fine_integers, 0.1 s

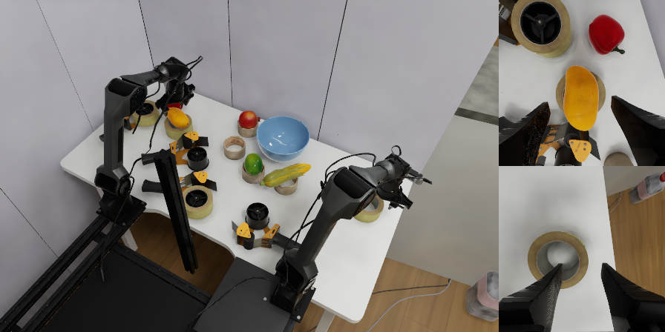R 402 -448 96, 21 -5 -98, -23 -97 0, 55. L 417 379 127, 9 26 -96, 94 -34 0, 88. Camera -435 -399 1144, 56 30 -77, 48 -88 1
40155,-44776,9565,30789,-3605,3324,5508,41746,37931,12697,-24254,-17030,-3305,8777

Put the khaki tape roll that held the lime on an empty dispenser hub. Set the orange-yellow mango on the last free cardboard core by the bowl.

40130,-45017,7046,30857,-3625,3252,4472,41741,37913,10228,-24567,-16651,-3366,8858
